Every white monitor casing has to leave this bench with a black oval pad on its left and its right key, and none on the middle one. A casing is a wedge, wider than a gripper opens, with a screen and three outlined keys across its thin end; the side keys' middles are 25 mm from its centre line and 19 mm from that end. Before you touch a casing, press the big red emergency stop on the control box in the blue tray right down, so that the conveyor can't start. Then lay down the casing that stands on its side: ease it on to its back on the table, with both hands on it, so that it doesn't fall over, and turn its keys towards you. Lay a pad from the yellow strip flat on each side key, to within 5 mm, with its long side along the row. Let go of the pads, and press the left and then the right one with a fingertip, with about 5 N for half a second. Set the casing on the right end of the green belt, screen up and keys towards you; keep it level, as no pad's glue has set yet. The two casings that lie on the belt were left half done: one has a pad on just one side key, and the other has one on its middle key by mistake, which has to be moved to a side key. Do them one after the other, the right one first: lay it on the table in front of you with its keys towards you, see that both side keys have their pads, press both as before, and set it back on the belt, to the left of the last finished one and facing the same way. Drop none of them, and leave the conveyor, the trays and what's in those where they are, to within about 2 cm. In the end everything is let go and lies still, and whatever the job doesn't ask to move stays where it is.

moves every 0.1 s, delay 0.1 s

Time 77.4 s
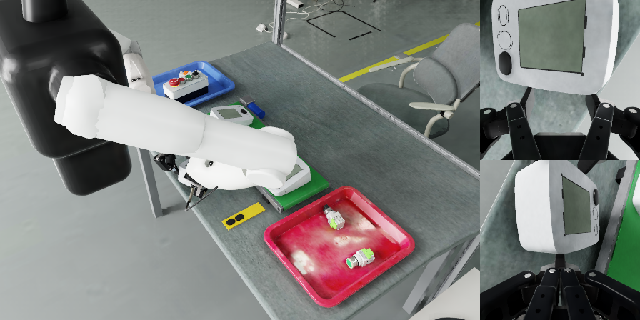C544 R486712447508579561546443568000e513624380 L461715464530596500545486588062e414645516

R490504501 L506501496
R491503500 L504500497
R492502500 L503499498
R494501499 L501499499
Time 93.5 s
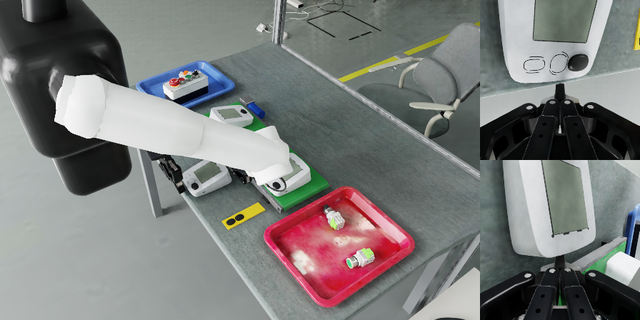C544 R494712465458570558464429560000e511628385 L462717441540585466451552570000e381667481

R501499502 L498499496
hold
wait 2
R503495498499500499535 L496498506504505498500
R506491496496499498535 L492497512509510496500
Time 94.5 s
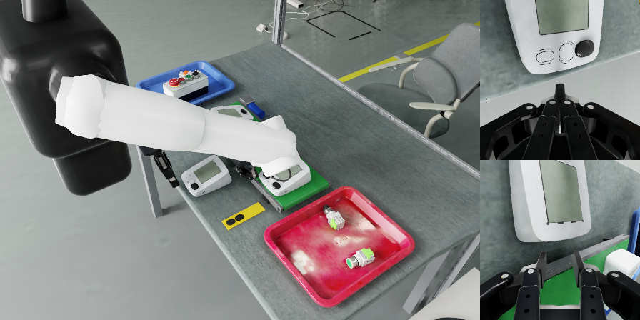C544 R498707463460576551461435566034e514621384 L457714445540587472470542586000e378665488

R510487489493499496500 L489496515511513496500
R509490488493499496500 L491497517511513496500
R507493486493500496500 L494496518511513495500
R506495484492500496500 L494496518512513495500
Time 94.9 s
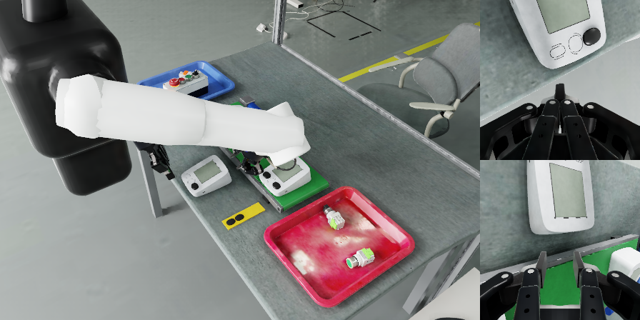C544 R501703459464583542457445571034e517614383 L453712451542588478491528595000e376663495

R505497482492500496500 L495496518512514495500
R503499482493499496500 L496495518512514496500
R502502480493499496500 L498495520512513496500
R502503480492500496500 L499495519512513495500
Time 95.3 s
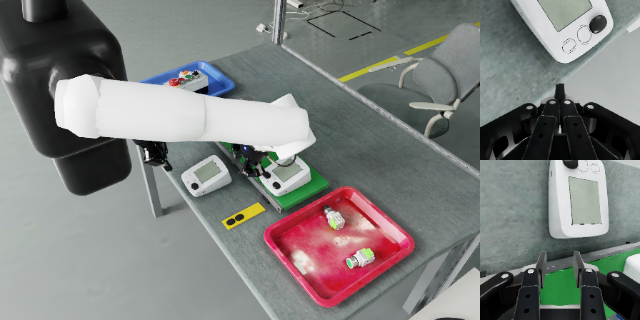C544 R502703452469589532454456577034e518609382 L451710457544588484512512599000e377659504

R502504479492500496500 L500495519512513495500
R501504479493499496500 L501495519512514495500
R501504478493499496500 L502495520512514495500
R501504479493500496500 L503495520512513495500
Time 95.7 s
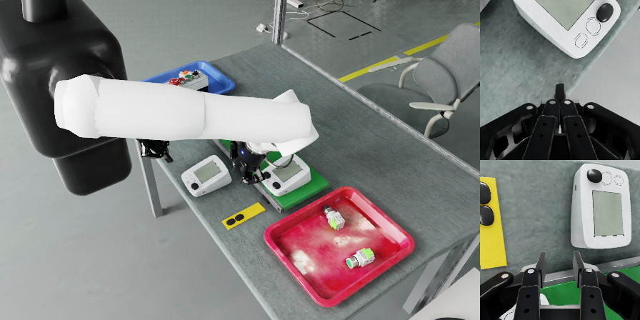C544 R502705443474594522451467581034e519607381 L451708464548587490532494595000e378654511

R501504479492500496500 L503494520511513495500
R500504478492499496500 L503494520511513495500
R500504479493499496500 L503494521512513495500
R500505479493500496500 L503494519512513495500
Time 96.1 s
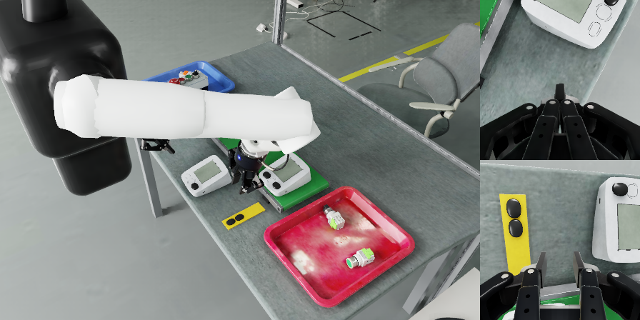C544 R503707434479597511449479583034e519605381 L452706471553585494548476584000e378649518

R500505479492500497500e501490508 L503494519512513495500e496488512
R500504479493500497500e500488512 L502495519511513496500
R501500490496498497500 L501497513507507497500
R500501491496499498500 L501497511506506497500
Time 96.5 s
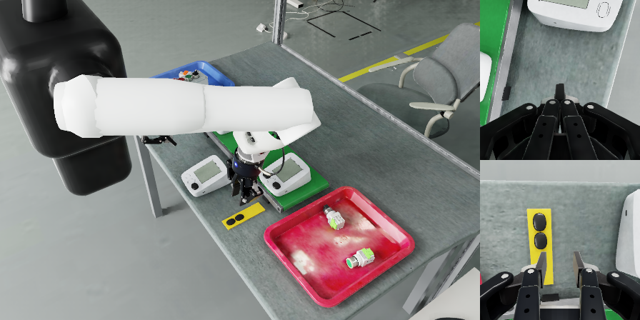C544 R503709426484599502448490585034e519602383 L453704478557582497560460569000e377644522

R499502488496499498500 L501497510507508497500
R499503488496499498500e499492512 L501497512507508498500
R500502492497500499500e499490515 L501498508504505499500
R501499497498499499500 L501498508504504498500
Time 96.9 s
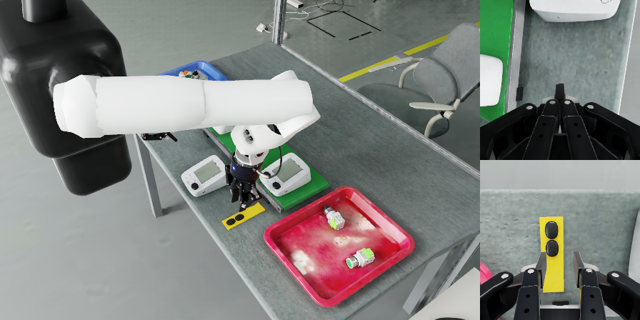C544 R503710422486599496448496585034e519600386 L453703481560580498565453559000e377641525

R501500495498499498500 L501498507504505498500
R500501494 L500498508504505499500
R499501494498500499500e498493513 L501498509505505498500
R500501493e497491516 L501498508505505498500
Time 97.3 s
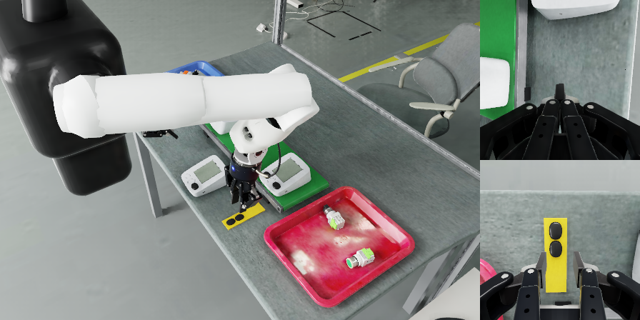C544 R503710420488599494447498585034e519598388 L454702483562578498568448552000e377639527

R501500498 L500500505503502500500
L500500503
hold
hold
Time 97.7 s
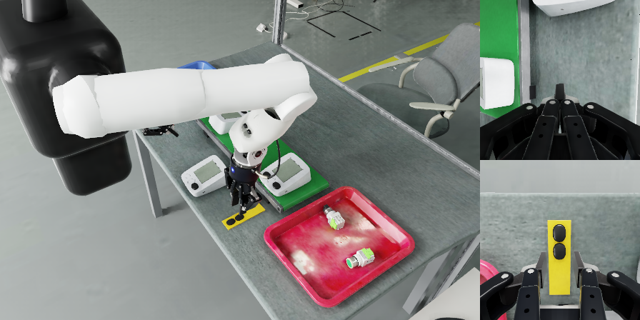C544 R503710419489599493447500585034e518597392 L454702485563578499569445548000e376638527

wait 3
R499507500
R499512500
R499514499
R500509499e497505511
R499508499e497503511
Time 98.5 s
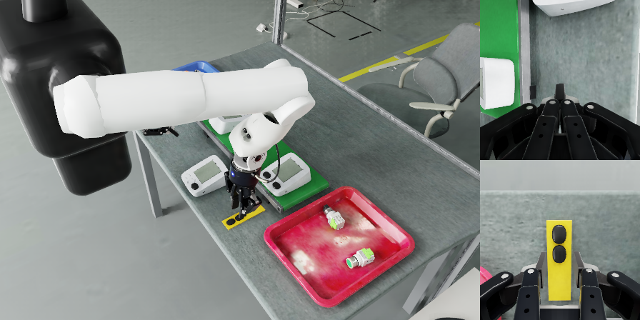C544 R503714419488599493447499585034e518600393 L454702485562578499569445548000e377638527

R501507501
R501507500
R500507499
R500507499
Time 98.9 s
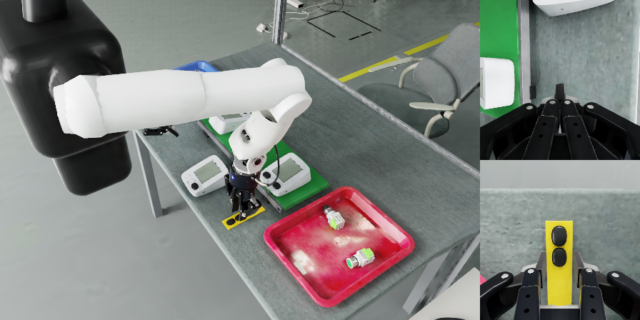C544 R503717419489599493447500585034e517601395 L454702485562578499569445548000e377638527

R499506499
R499504499
R500502499
hold
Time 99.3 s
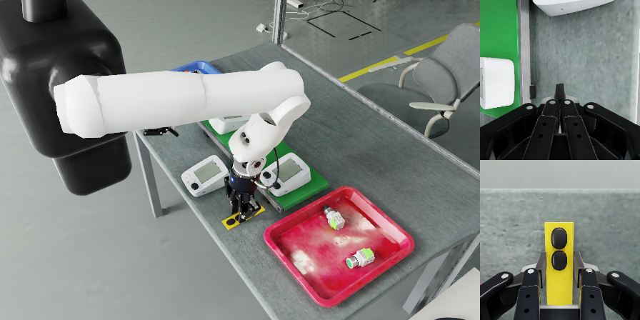C544 R503719419488599493447500585034e516603396 L454702485562578499569445548000e376638527

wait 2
R501501500497500503500
R500501500496500505500
R500500502498499502500
hold
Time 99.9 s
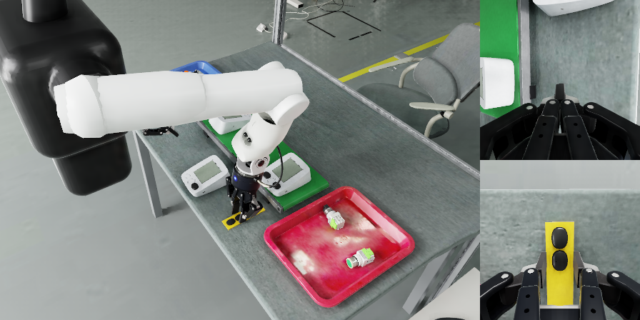C544 R503719419485598490447500585034e516603397 L454702485562578499569445548000e376638527

R501500500500500500477
R501500499500500500477
R501500499500500500486
hold
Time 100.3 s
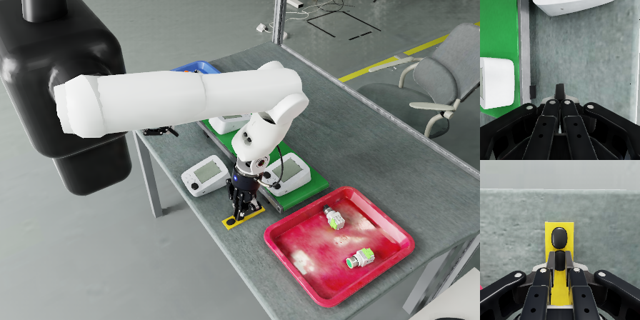C544 R503719419484598490446501584015e516603397 L454702485562578499569445548000e376638527

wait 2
R500490500501507500500
R500480500502515500500
R500477503503518499500
R497479505504518499500
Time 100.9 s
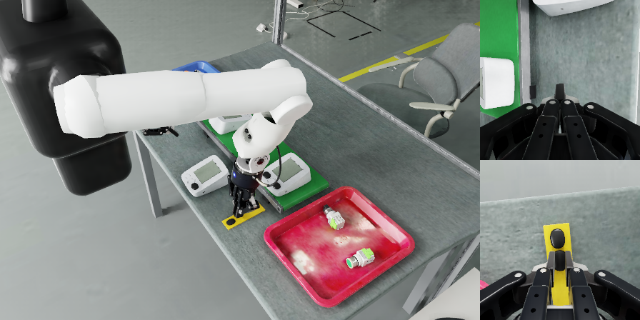C544 R503714419483598493459499591015e518600393 L454702485562578499569445548000e376638527

R491485509504518499500
R487491512503518499500e501495497
R481496515503517500500e499500503
R480498516503516500500
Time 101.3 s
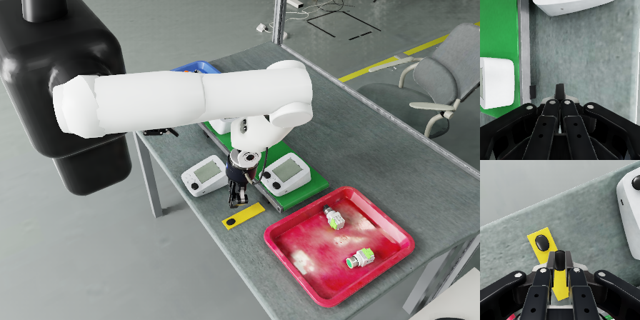C544 R499709422485599503486495599015e519597388 L454702485562578499569445548000e376638527

R477499517503517500500
R477500515503517500500
R476500515503517501500
R476500515503517501500
